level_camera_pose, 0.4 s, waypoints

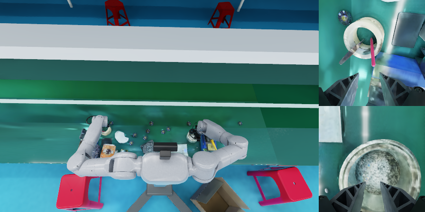R 339 1385 446, -12 99 0, 1 0 100, 19. L -476 1269 474, -33 93 16, 9 20 -97, 30. Camera 1436, 2 88 48, 100 -2 0
R585846361488599500501500600019 L381817368467593516509520403030

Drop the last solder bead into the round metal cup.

R585845361488599500501500600020 L381817369467593516510521403030
